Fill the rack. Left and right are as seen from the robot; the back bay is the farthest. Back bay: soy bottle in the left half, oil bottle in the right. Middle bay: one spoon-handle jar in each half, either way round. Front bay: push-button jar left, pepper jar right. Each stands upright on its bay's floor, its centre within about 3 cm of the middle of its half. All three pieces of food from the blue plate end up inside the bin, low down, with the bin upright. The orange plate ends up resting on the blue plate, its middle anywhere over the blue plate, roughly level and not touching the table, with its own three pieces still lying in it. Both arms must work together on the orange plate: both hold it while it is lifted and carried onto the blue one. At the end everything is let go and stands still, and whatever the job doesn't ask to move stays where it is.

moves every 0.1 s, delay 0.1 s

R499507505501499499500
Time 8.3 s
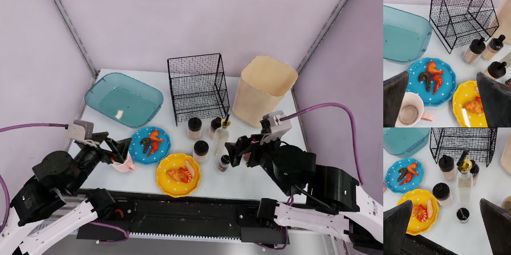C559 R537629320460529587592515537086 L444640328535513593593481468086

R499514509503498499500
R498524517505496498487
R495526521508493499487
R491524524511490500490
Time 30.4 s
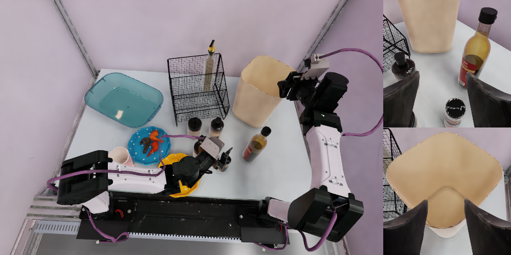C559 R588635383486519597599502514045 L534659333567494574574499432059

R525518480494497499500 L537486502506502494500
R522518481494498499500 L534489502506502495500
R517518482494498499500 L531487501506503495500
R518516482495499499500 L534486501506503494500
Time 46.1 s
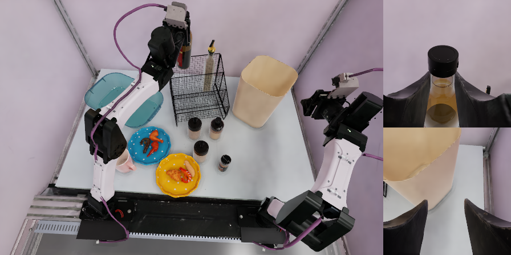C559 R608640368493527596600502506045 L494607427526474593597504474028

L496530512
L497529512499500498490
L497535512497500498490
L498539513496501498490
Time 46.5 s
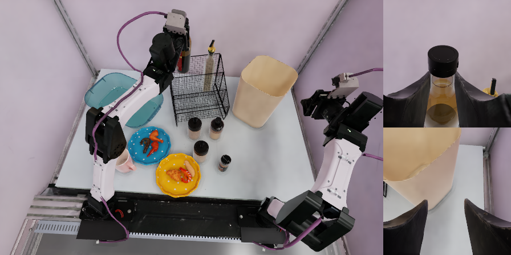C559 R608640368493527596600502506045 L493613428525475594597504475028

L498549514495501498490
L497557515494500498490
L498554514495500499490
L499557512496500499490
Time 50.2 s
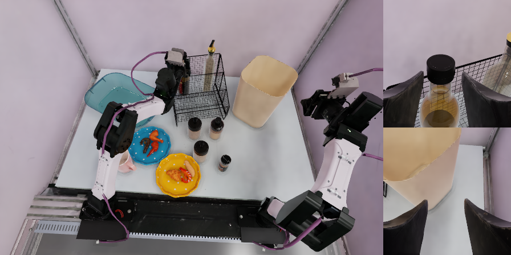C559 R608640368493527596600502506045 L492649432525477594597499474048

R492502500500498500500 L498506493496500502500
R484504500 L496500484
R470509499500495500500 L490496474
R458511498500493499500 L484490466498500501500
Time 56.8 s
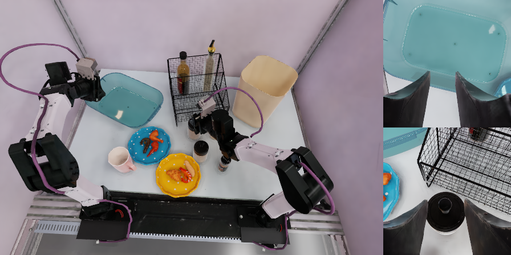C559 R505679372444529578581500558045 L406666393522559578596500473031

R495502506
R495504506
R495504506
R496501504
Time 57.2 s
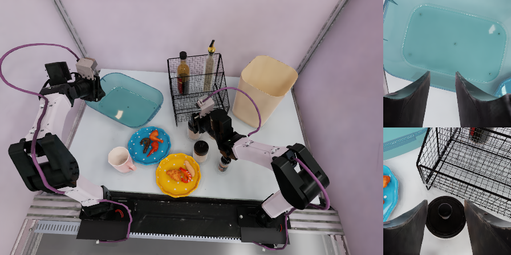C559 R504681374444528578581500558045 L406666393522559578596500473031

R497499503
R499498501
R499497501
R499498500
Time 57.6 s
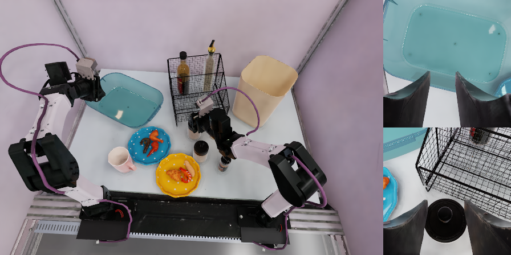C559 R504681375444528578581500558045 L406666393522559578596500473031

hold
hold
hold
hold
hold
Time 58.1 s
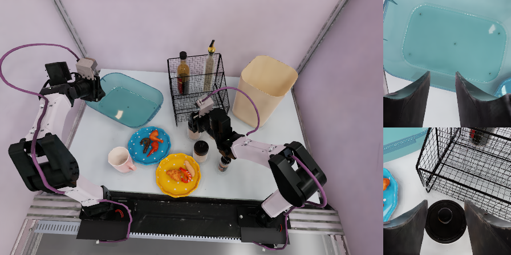C559 R503681375444527578581500558045 L406666392522559578596500473031

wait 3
R500501500500500499461
R500501500500500499461
R500500500500500500473
R500500500500500499492
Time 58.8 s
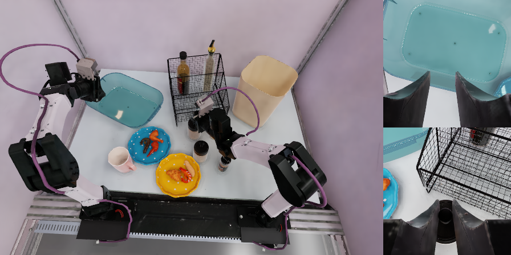C559 R503681375444527578581500558015 L406666392522559578596500473031

R500500500500500499492
R500500500500500499492
R500491500
R500483500
R500461498
R499440495
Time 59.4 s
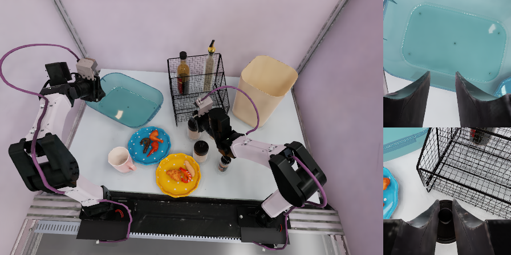C559 R503681375444530578581500558015 L406666392522559578596500473031

R497417491502501502490
R498423493505501504490
R497418491506502505490
R500424496503503503490
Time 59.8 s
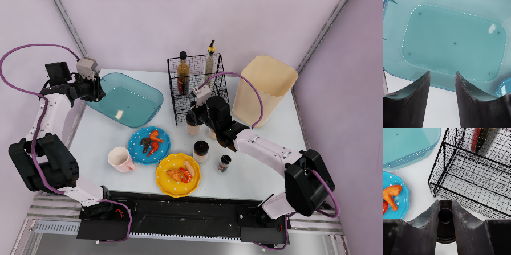C559 R501664373444530577581500559015 L406666392522559578596500473031

R500422501501504501490
R501415516502503502490
R503419529502503503490
R505447539500503501490
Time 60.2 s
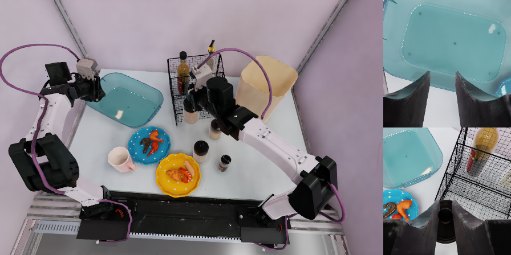C559 R498639375444527579582499558015 L406666392522559578596500473031

R508474543497502498490
R511490542496502497490
R509493530497500498490
R505487529500500500490
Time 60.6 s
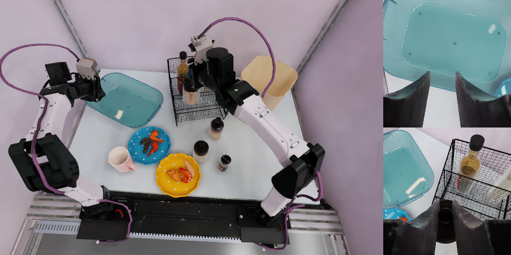C559 R499630389448529581584500554015 L406666392522559578596500473031

R502481532503501501490
R499476541505503502490
R502479536505503502490
R502492531504506502490
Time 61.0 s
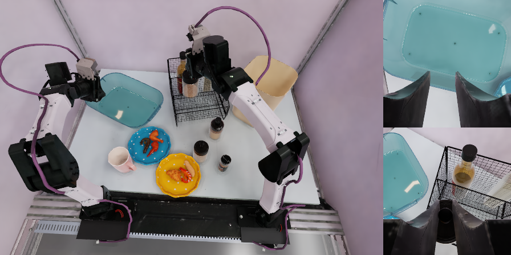C559 R497629399450531581585501552015 L406666392522559578596500473031

R502500524503508501490
R500500523504510501490
R500496523505511502490
R500492519505510503490
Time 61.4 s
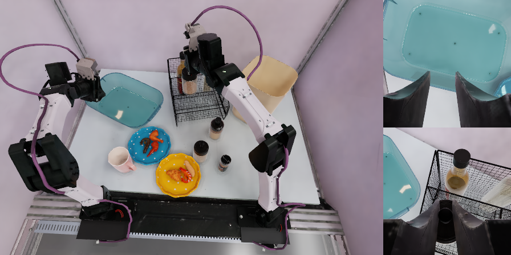C559 R497635407456534583588499547015 L406666392522559578596500473031

R499485514506508505490
R498481510507507505490
R499480507507506505490
R499480507507506505490
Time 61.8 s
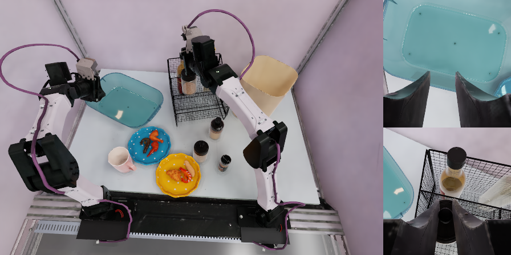C559 R496640411462535586591498541015 L406666392522559578596500473031

R498481508507506506490
R497482509507506506490
R498481509508505506490
R499477508508504506490
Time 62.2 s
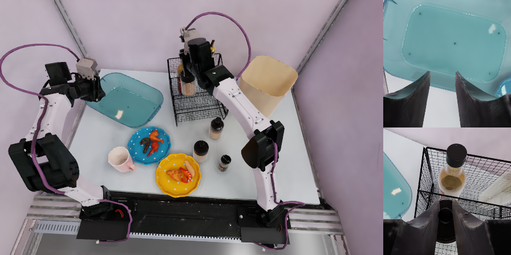C559 R495642411466536587593498538015 L406666392522559578596500473031

R500474507508503506490
R500475506508502506490
R500475506508502506490
R500475505508502506490
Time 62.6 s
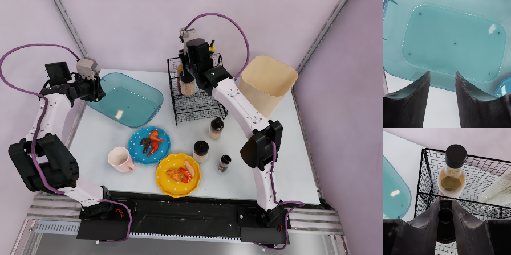C559 R495642412467536587593497536015 L406666392522559578596500473031

R500476504507502505490
R500480503505501504490
R501485501504500503490
R501488499503500502490
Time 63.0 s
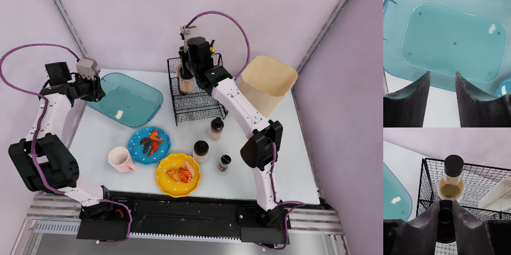C559 R495639414467530589594499535015 L406666392522559578596500473031

R501493499
R502497498
R502498497
R502499497
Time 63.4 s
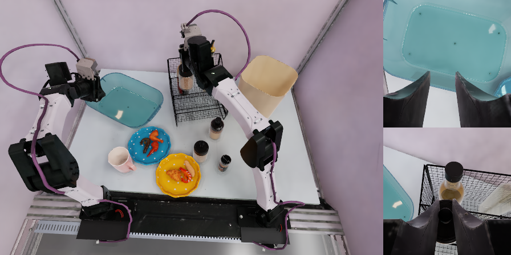C559 R494637414467528590594499535015 L406666392522559578596500473031

R502499497
R502498497
R502499497
R502499497
R502499498
R501499498
hold
R500502500
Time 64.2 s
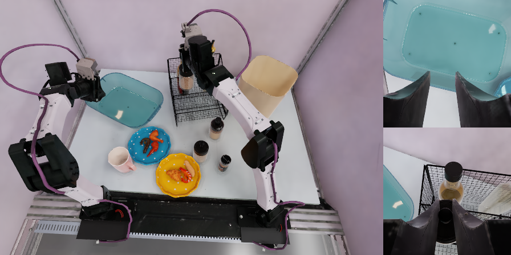C559 R495636414467527590594500535015 L406666392522559578596500473031

R500503500
R500503500
R500503500
R500502500
R500502500
R500502500
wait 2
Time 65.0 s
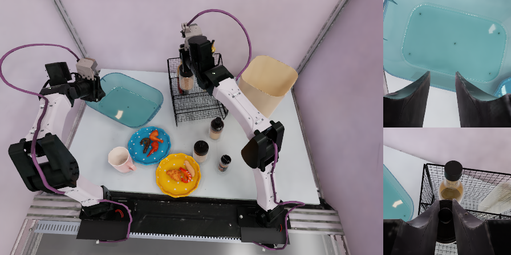C559 R495636413467528590594499535015 L406666392522559578596500473031

hold
R498503504
R497506508
R496512509
R496517510
R496524510
R496530510
R497533508
R498526507
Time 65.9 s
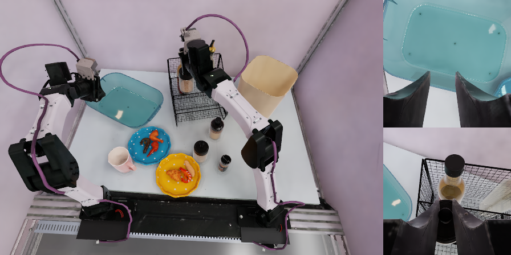C559 R494642414467529590594499535015 L406666392522559578596500473031

R499531505
R499542504
R499549503
R500543502
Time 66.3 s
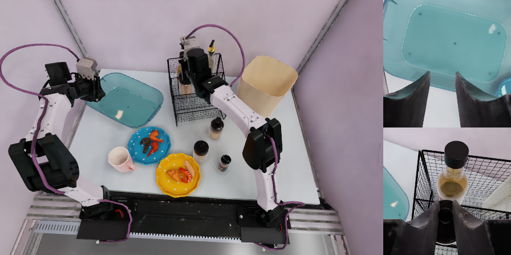C559 R494651415467529590594499534015 L406666392522559578596500473031

R500534502
R499516502503499502490
R499508503503499503490
R499506503504499503490
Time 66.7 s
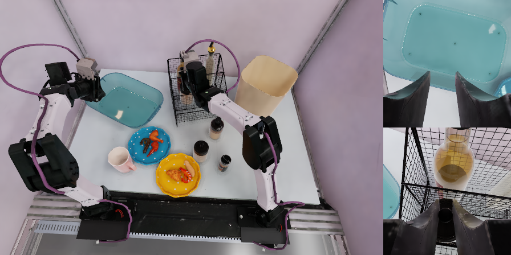C559 R494664414468532589594498534015 L406666392522559578596500473031

R499509503503499503490
R499510503503499503490
R498506503503499503490
R498506503503499503490
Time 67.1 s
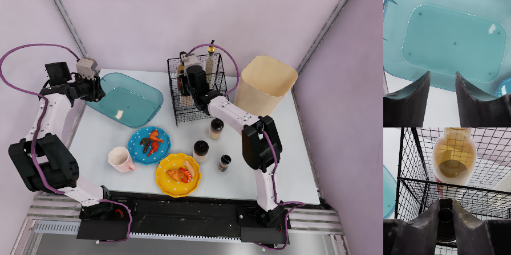C559 R494668414468531589594498534015 L406666392522559578596500473031

R498503503503499502490
R498504504503499502490
R498505504502500502490
R498508504502499502490
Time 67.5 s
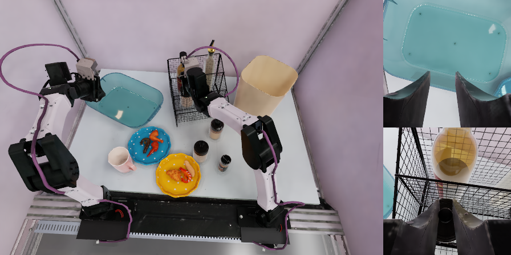C559 R494669414468530590594498534015 L406666392522559578596500473031

R499508503
R499508503
R498506503
R498504504
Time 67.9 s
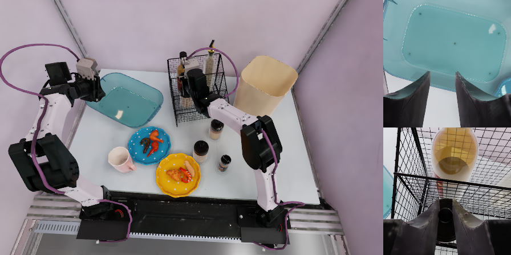C559 R494670414468530590594499534015 L406666392522559578596500473031

R498504504
R498505503
R499505503
R499505503
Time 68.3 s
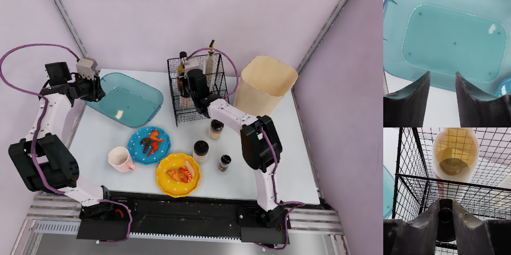C559 R494670414467529590594499535015 L406666392522559578596500473031

R499504503
R498504502
R498504502
R499505502
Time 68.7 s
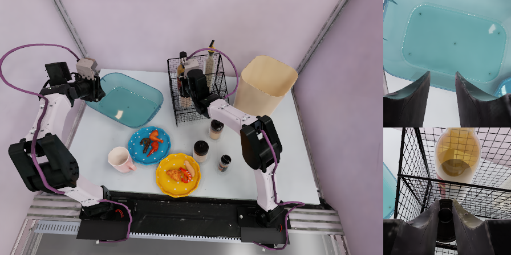C559 R494670414466528590593500536015 L406666392522559578596500473031

R500504501
R500503501
hold
hold
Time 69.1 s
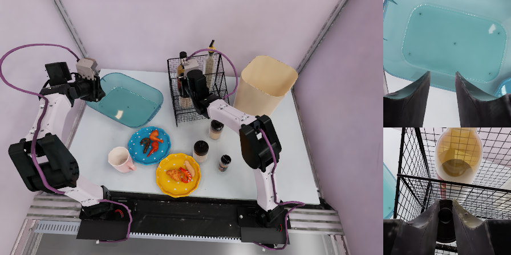C559 R493671415466527590593500536015 L406666392522559578596500473031

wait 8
R501501500499501500520
R501501499499501500520
R501501500499501500518
R502504499
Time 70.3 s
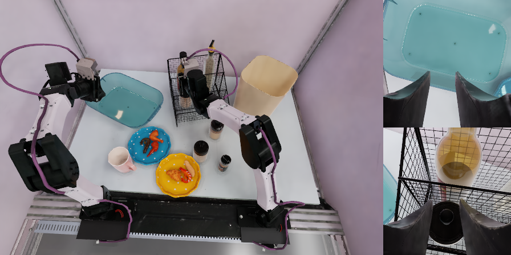C559 R493669415465526590593500536034 L406666392522559578596500473031

R502506498
R502507498497500498500
R502508498497500498500
R504501492498500498500
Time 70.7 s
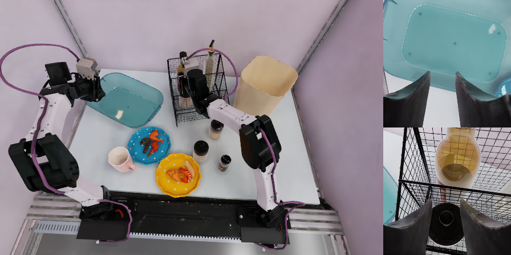C559 R493669415466525590594500535034 L406666392522559578596500473031

R505493487
R511483476498496498500
R518473467498493498500
R522475455498488498500
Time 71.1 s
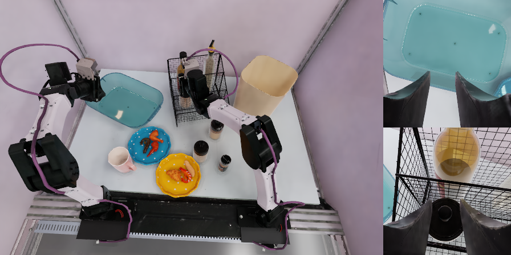C559 R494670413466529590594500535034 L406666392522559578596500473031

R520478451499485499500
R518491458499485498500
R516502459498487498505
R514508457498488497505
